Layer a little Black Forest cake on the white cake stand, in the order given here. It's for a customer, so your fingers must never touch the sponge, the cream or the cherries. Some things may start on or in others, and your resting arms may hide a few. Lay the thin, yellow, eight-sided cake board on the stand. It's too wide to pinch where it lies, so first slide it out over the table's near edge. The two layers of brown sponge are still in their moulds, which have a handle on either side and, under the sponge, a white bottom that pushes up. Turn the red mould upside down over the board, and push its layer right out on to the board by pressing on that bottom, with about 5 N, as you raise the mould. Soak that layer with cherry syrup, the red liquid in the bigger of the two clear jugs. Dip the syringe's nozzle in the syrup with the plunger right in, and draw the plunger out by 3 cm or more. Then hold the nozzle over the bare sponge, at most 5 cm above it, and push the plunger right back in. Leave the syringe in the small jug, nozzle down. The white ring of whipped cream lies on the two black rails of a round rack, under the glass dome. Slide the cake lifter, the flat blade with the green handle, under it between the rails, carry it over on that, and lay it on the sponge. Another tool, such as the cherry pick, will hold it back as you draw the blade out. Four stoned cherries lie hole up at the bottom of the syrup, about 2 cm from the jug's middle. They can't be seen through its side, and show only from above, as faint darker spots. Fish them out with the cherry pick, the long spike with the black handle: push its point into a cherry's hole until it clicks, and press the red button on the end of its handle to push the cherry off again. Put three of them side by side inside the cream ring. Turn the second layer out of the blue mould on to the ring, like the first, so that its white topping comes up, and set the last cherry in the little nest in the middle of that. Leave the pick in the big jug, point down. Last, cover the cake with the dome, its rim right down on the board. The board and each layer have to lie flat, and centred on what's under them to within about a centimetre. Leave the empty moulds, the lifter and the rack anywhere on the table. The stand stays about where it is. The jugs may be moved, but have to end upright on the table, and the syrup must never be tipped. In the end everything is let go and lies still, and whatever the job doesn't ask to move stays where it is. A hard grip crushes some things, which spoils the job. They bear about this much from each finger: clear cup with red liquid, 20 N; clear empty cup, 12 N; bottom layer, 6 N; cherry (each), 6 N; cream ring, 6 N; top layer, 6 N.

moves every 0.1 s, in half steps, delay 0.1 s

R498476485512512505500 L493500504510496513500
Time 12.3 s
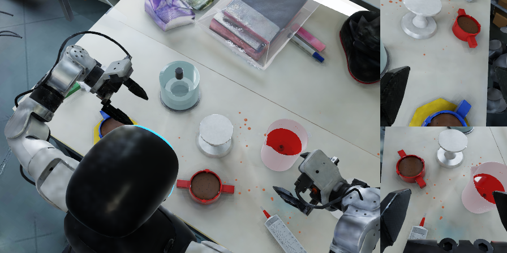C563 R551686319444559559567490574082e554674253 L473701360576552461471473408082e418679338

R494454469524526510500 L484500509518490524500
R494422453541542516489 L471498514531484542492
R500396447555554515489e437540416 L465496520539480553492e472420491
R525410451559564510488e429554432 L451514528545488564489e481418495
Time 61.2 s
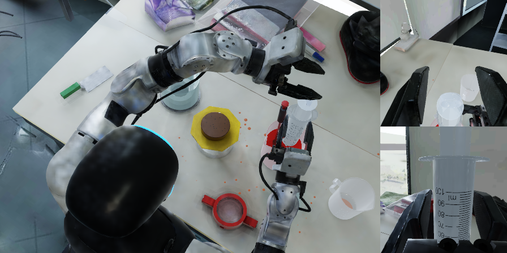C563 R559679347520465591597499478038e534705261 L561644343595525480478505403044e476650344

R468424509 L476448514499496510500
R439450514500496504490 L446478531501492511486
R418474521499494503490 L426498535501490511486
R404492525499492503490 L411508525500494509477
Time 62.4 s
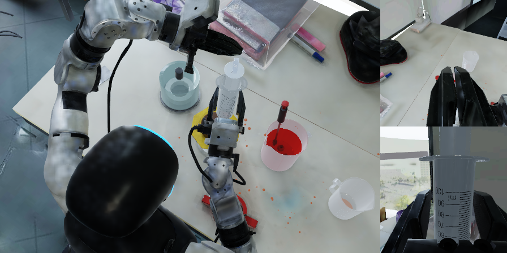C563 R521668357515465592599504485038e529707276 L524636354594533489487504401000e450645351

R479502507 L490510506
R490500503 L500510504
R495498503 L499512507
R494498501 L500512509
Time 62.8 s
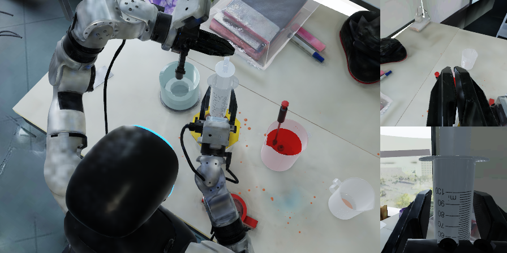C563 R518669358514465593599503486038e528707277 L521636354594533489487504401000e448646351

R495498503 L500510509
R495498503 L501508506
R497498502 L501506506
L502504503
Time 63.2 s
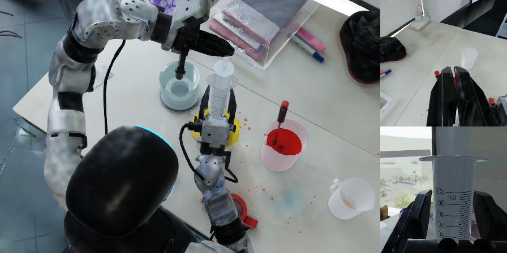C563 R517668358514465593599503486038e528707278 L521637355593534489487502401000e448646351

hold
hold
hold
L501516502
L502532503
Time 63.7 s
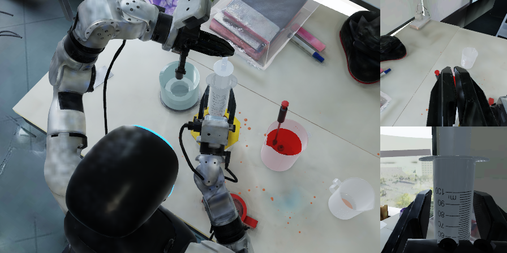C563 R517669358514465593599502486038e527707278 L521638355593534489488502401000e448647351

L502534499
L500520496
L497520495
L497524495
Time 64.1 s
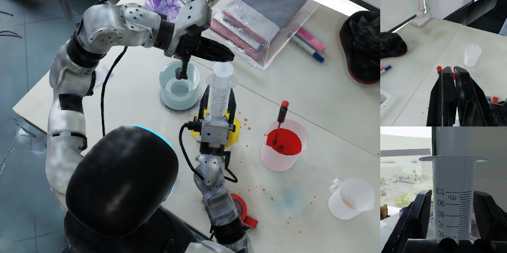C563 R517669358514466593599502486038e527707278 L522644356593534490488502401000e446652352

L497524495
L499524494
L498522497
L498522497
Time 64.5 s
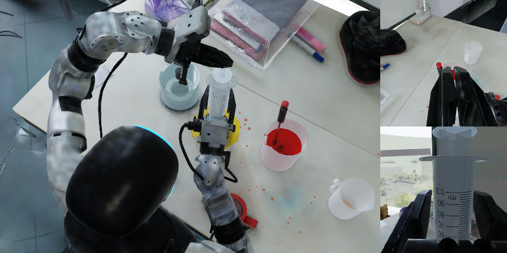C563 R517669358514466593599502486038e527707278 L522648356593534490488502401000e445655353

L498522497
L498524497
L498516497
L496514498
